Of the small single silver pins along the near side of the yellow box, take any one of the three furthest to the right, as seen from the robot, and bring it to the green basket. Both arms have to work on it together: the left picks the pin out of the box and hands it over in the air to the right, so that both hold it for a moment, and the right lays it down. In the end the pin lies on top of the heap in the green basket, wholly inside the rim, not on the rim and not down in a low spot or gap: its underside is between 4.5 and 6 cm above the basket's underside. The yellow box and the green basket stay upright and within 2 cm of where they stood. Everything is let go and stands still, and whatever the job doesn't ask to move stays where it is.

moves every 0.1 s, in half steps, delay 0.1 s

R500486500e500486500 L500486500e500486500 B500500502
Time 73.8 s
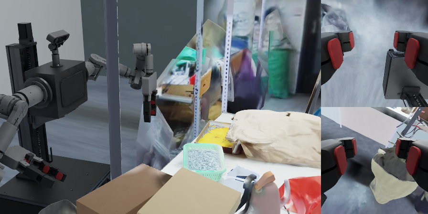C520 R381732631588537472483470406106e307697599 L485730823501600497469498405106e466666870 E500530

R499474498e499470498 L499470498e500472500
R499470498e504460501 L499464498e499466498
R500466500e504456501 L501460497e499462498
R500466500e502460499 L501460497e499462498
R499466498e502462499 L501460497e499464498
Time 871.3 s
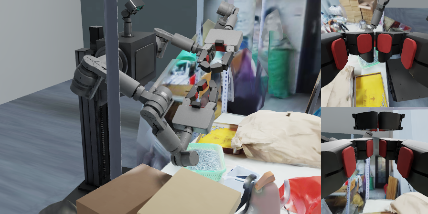C520 R561635698538446575589500454010e492636598 L562620694462555426412504548002e574616800 E503549

R500500500500500500540
R500498500500500500540
R500500500500500500540
R500500500500500500536
R500500500500500500518
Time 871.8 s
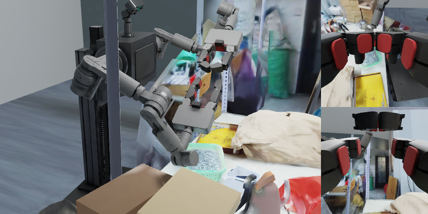C520 R561635698538446575589500454103e492636598 L562620694462555426412504548002e574616800 E503549

R500500500500500500506
hold
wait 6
L496506493
L492514488
L491514486
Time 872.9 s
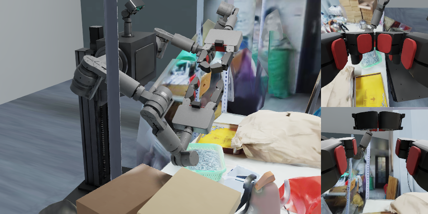C520 R561635698538446575589500454106e492636598 L561621693462555426412504548002e574617800 E503549

L492514488
L492514488
L494512487
L494510489
L495508491
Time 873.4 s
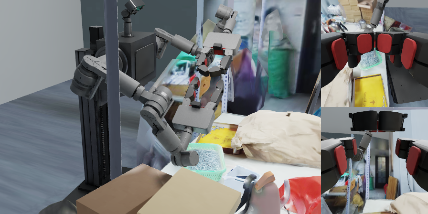C520 R561635698538446575589500454106e492636598 L559624690462555426412504548002e573621798 E503549

L495508491
L496508493
L496508493
L496506493e496506487
L496506495e495506485
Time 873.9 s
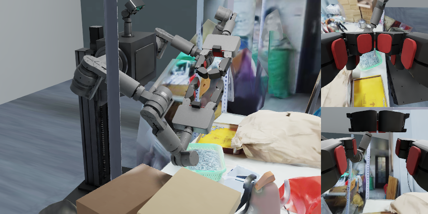C520 R561635698538446575589500454106e492636598 L558626688462555426412504548002e572623797 E503549

L497504497
L499504496
L499504496
L497504497
L497502497
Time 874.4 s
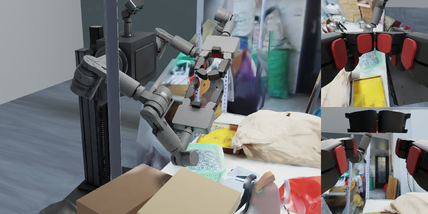C520 R561635698538446575589500454106e492636598 L557628687462555426412504548002e572624795 E503549

L499502496
L499504496
L499504496
L499504496
L497502497
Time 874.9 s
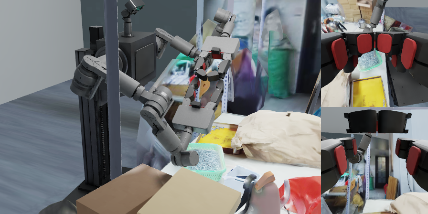C520 R561635698538446575589500454106e492636598 L557629686462555426412504548002e571625795 E503549

L497502497
L499502496
L499504496
L499504496
hold
